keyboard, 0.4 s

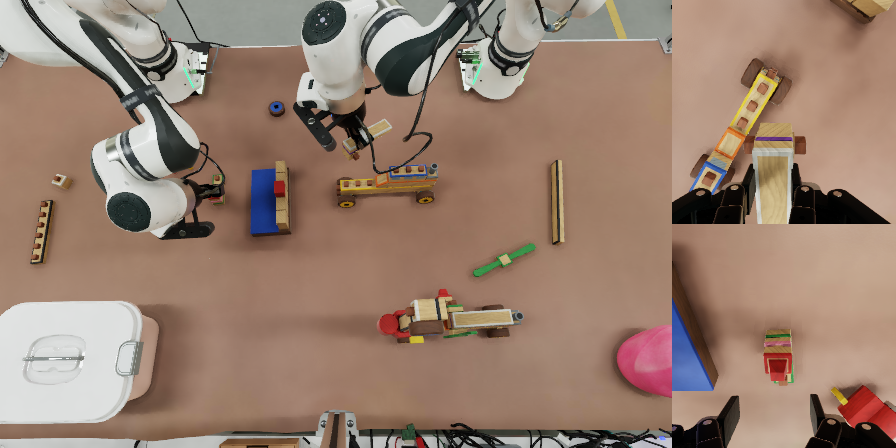R -364 823 409, -3 84 54, -100 1 -7, 63. L 34 714 483, 17 98 9, -56 2 83, 31. Camera 933, -2 94 35, 100 2 0

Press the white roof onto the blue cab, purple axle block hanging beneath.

L> d36 r7 s19 i1 e11 l1 x31
